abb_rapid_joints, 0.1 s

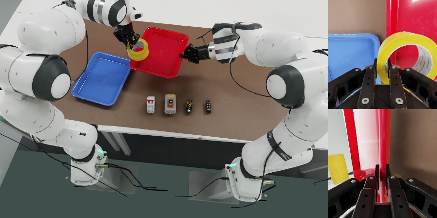R joints 10 11 14 -124 88 137 -35, 537 -31 133, 17 85 -50, -10 -49 -86, 11. L joints -9 -6 -13 -119 -3 116 -4, 511 249 202, 2 -2 -100, -21 -98 2, 21. Camera -235 9 988, 45 3 -89, 10 -100 2
T_ROB_R: MoveAbsJ [10.1,10.7,13.7,-124.4,88.3,137.2,-35.1], vmax, fine, tool0;
T_ROB_R: g_MoveTo 11.4;
T_ROB_L: MoveAbsJ [-8.9,-6.1,-12.7,-118.8,-2.6,116.3,-4.3], vmax, fine, tool0;
T_ROB_L: g_MoveTo 21.0;

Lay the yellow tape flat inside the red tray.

T_ROB_R: g_MoveTo 0.0;
T_ROB_L: MoveAbsJ [-12.5,7.0,-16.3,-103.7,2.5,112.3,-14.5], vmax, fine, tool0;
T_ROB_L: g_MoveTo 0.0;
